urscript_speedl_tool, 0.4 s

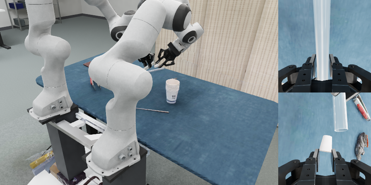R 127 528 1324, -69 72 6, -64 -65 42, 19. L 50 500 1241, 28 94 19, -82 14 55, 20. Camera 664, 0 48 87, 100 0 0

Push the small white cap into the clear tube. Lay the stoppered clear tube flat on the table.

speedl(in_tool([0.002, 0.003, 0.000, -0.01, 0.00, 0.00]), a=5) # right
rq_move(255) # right
speedl(in_tool([0.001, 0.000, 0.000, 0.00, 0.00, 0.00]), a=5) # left
rq_move(255) # left
